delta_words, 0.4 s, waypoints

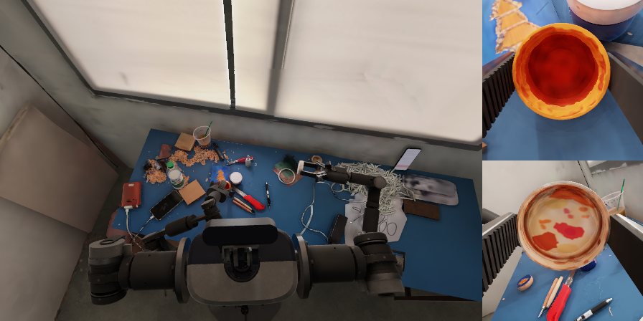R 258 1070 518, -97 0 22, 20 47 86, 63. L -100 1266 510, 12 82 55, 90 14 -41, 60. Camera 1310, -1 89 46, 100 1 0

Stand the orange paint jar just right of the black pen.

R right 0 tipaway 0 close 6 L right 5 up 20 near 13 tipnear 1 close 6
